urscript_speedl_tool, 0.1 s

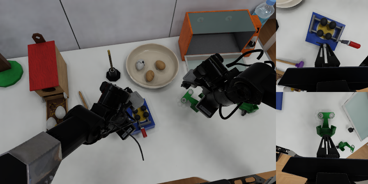R 213 575 256, -3 96 29, 65 -20 73, 8. L -33 622 209, 36 88 30, 63 1 -77, 11. Camera 673, 0 89 45, 100 0 0

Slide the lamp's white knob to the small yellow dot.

speedl(in_tool([-0.022, -0.020, 0.013, -0.49, 0.66, 0.69]), a=5) # right
rq_move(255) # right
speedl(in_tool([0.003, -0.003, 0.002, -0.05, 0.04, -0.03]), a=5) # left
rq_move(182) # left
